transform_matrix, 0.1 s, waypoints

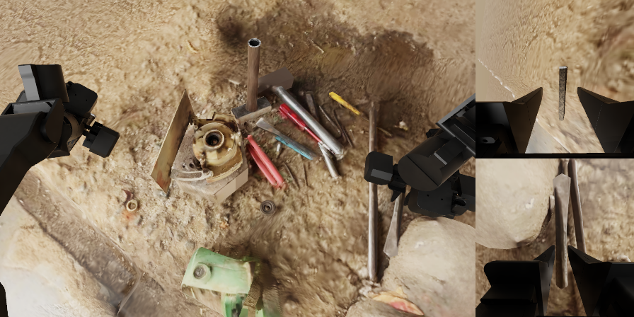R -19 -246 60, -19 16 -97, 84 53 -7, 16. L 548 197 62, 63 -5 -77, -69 -48 -53, 56. Camera 63 101 592, 33 -24 -91, -61 -79 -1
right matrix: -0.503 0.844 -0.186 -0.019 0.831 0.532 0.164 -0.246 0.237 -0.072 -0.969 0.060; gripper: 0.016
left matrix: 0.348 -0.694 0.631 0.548 -0.873 -0.485 -0.051 0.197 0.341 -0.533 -0.774 0.062; gripper: 0.056

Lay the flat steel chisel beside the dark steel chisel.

right matrix: -0.501 0.844 -0.190 -0.019 0.831 0.531 0.167 -0.245 0.242 -0.074 -0.967 0.063; gripper: 0.000
left matrix: 0.348 -0.695 0.630 0.548 -0.873 -0.484 -0.051 0.197 0.340 -0.532 -0.775 0.062; gripper: 0.057
